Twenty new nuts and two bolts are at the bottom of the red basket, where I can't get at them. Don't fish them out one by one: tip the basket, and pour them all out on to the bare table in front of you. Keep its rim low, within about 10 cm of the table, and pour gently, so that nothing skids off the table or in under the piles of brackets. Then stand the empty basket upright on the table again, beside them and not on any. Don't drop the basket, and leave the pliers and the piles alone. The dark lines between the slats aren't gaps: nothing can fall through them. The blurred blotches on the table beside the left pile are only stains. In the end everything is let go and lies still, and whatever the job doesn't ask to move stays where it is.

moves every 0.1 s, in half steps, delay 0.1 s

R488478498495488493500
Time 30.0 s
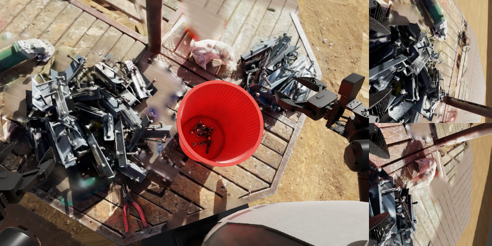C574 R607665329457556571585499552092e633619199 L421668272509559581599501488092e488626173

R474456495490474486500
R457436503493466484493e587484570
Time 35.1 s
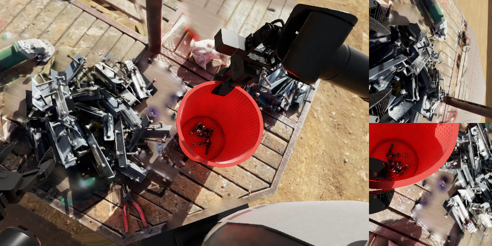C574 R546663317464593491500509600012e635595286 L421668272509559581599501488092e488626173

R500500502500500500490
hold
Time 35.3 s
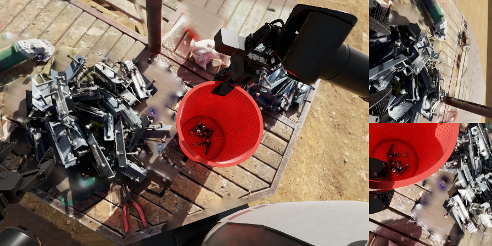C574 R546663317464593491499509600012e635595286 L421668272509559581599501488092e488626173

hold
hold
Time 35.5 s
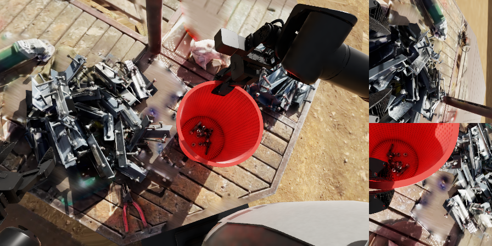C574 R546663317464593491499509600011e636595286 L421668272509559581599501488092e488626173

hold
R498456500509496504490
R496412499519494505490
R491396505530490511490
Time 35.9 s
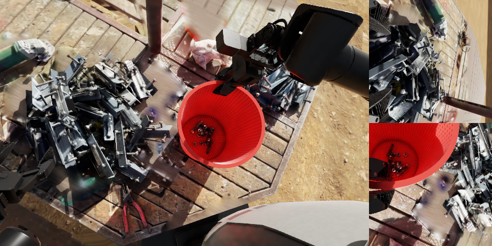C574 R547656317464593497498503600011e638593286 L421668272509559581599501488092e488626173

R488404508536486514490
R496428511536488513490
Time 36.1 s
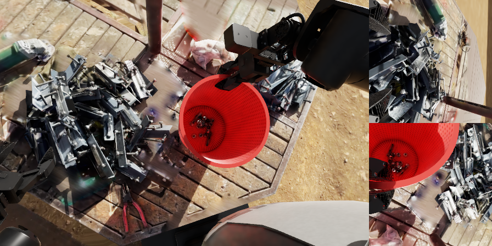C574 R545646318459591507493489599011e641591286 L421668272509559581599501488092e488626173

R497444516534488514490
R501460518534488514490
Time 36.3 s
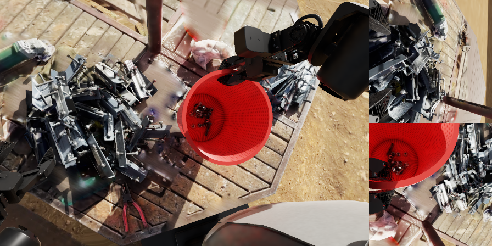C574 R545640320454587517490476597011e646589284 L421668272509559581599501488092e488626173

R506470523534490514490
R508480522534490514490
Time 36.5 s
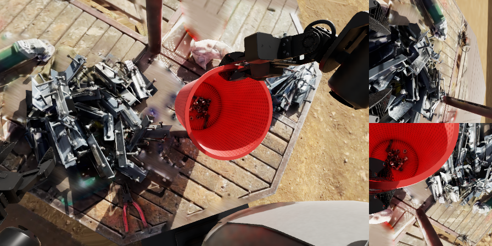C574 R545636323449582526488463592011e652589280 L421668272509559581599501488092e488626173

R510486522534492516490
R513494519534492516490
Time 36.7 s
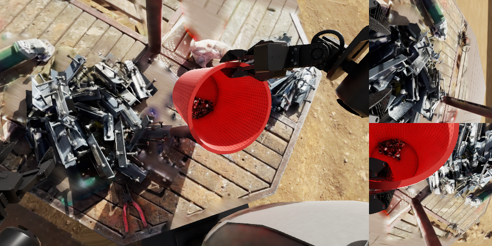C574 R545634326443574535487450586011e658587275 L421668272509559581599501488092e488626173

R516500515534492516490
R521510506532492516490
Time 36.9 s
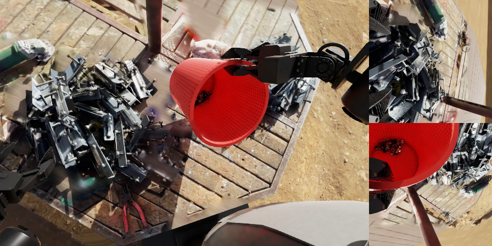C574 R546633327437565542488438578011e664585269 L421668272509559581599501488092e488626173

R524516500532494516490
R529526487532494516490
